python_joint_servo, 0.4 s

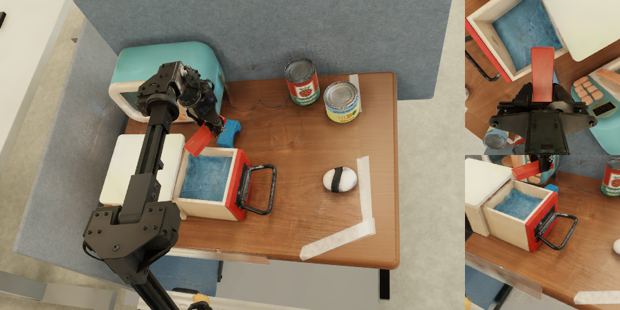R joints 10 16 -6 -1 76 39, 362 62 127, 1 3 -100, 49 87 3, 28. Camera 10 -250 744, 41 35 -85, 19 -94 -29
arm.servo_j([0.180, 0.278, -0.105, -0.018, 1.318, 0.676])
arm.gripper.move(0.028)

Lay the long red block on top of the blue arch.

arm.servo_j([0.156, 0.383, -0.257, -0.030, 1.389, 0.967])
arm.gripper.move(0.021)
